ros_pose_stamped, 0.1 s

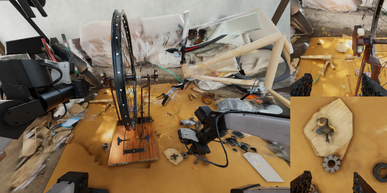R 203 -169 74, 3 42 -91, 100 -3 2, 48. L 262 317 401, 97 15 -19, 16 -99 0, 57. Camera -85 6 556, 85 9 -52, 8 -100 -4
right_pose: {position: {x: 0.2030, y: -0.1694, z: 0.0740}, orientation: {x: -0.700, y: -0.681, z: -0.162, w: 0.145}}
right_gripper: {position: 0.0480}
left_pose: {position: {x: 0.2622, y: 0.3174, z: 0.4006}, orientation: {x: -0.768, y: -0.061, z: -0.636, w: 0.049}}
left_gripper: {position: 0.0567}

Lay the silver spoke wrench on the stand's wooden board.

right_pose: {position: {x: 0.1945, y: -0.1685, z: 0.0688}, orientation: {x: -0.686, y: -0.687, z: -0.166, w: 0.171}}
right_gripper: {position: 0.0474}
left_pose: {position: {x: 0.2622, y: 0.3174, z: 0.4005}, orientation: {x: -0.768, y: -0.060, z: -0.635, w: 0.049}}
left_gripper: {position: 0.0564}
